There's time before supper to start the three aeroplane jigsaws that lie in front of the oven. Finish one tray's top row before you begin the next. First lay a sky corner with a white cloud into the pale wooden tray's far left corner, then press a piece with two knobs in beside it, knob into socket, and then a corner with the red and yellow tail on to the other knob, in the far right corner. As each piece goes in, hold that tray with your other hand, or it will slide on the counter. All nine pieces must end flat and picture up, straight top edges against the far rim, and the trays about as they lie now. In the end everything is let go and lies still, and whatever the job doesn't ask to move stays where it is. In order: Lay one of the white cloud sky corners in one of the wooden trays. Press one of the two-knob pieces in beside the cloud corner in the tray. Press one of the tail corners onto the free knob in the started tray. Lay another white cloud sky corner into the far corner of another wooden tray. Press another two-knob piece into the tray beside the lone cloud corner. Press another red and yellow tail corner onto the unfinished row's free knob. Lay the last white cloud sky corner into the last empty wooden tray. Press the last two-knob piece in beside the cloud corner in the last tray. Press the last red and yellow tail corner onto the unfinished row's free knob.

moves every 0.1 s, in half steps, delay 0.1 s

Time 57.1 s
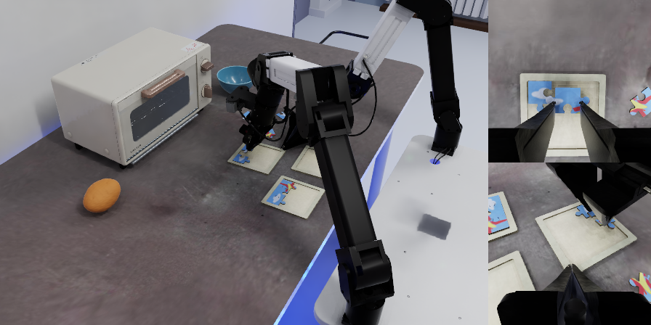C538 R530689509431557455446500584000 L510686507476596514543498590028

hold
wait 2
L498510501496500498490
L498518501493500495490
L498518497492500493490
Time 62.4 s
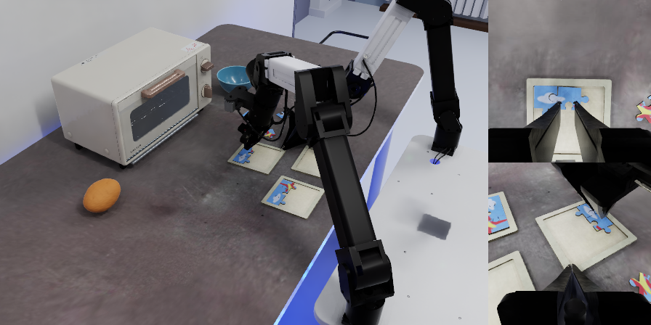C538 R530689509431557455446500584000 L509686506474596512543500590013

L521504497504500491500
L518502499502500492500
L513502499501500495500
L511502498
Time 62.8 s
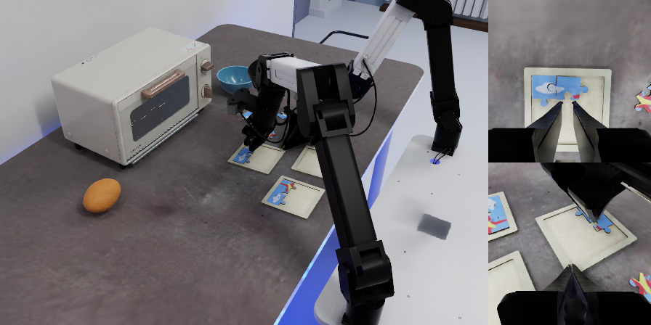C538 R530689509431557455446500584000 L512687505478597513543498590013

L507504500494502494500
L504506502489502493500
L504512495489500493500
L506514487490500494500
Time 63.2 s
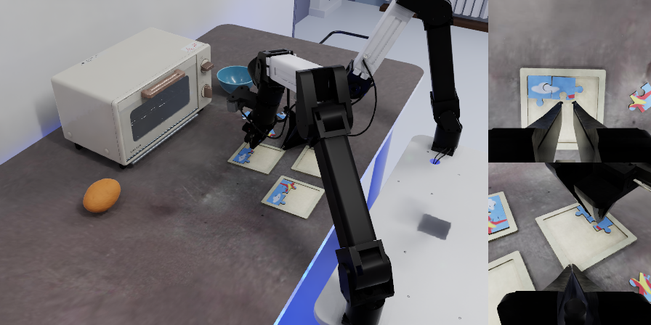C538 R530689509431557455446500584000 L512687506480597510543500590013

L505508493495500496500
L502506496
L502506496
L502506496
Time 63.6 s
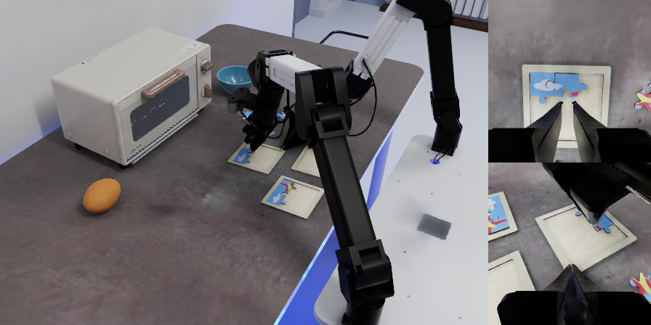C538 R530689509431557455446500584000 L512687505480598509543500590013

L501506497
hold
hold
hold
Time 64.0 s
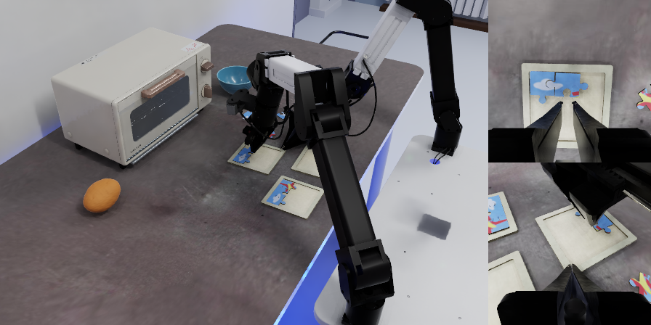C538 R530689509431557455446500584000 L512688505481598508543501590013

hold
R502506503501502497500 L500508500
R506510506501502495500 L501516502
R507514508503502494500 L501518502
R509518508504502491500 L499514503
R509518508504502491500 L498508504
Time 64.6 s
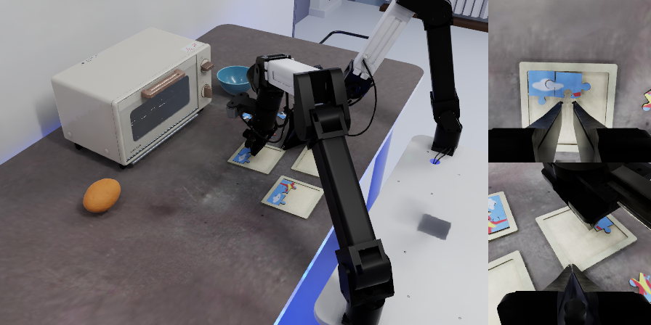C538 R530689509432557455445500584000 L512690505482598507543501590013

R509518508502502492500 L494504506
R509516508502504492500 L491502508
R509516508502504492500 L488500507
R509518508502504492500 L490500503
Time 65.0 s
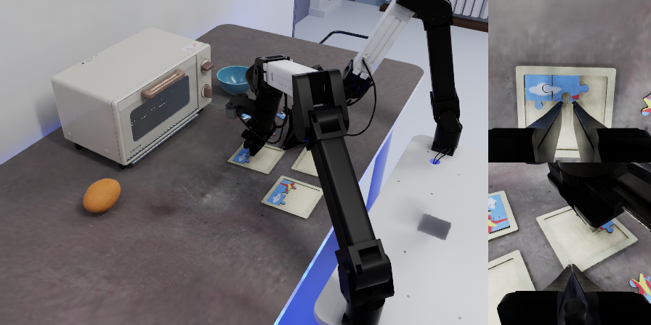C538 R530689509432557455445500583000 L512691506482598508543501590013

R509518508502504492500 L491500505
R509516508502504492500 L491500505
R509516508502504492500 L491500505
R509518508502504492500 L495498503
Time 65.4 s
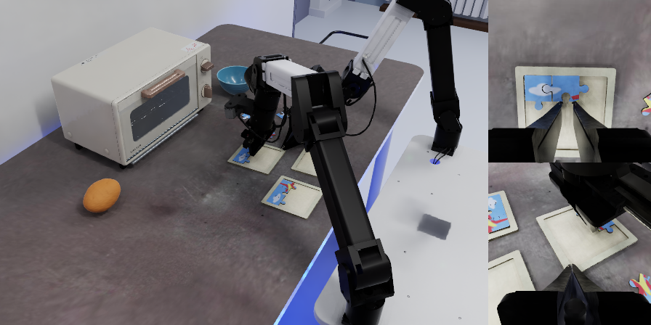C538 R530689509432557455445500583000 L512691506483598507543501590013

R509518508502504492500 L497494502
R506512506501504495500 L498486501
R503506505500504496500 L498476501
R500502504499504498500 L491474501503500505533
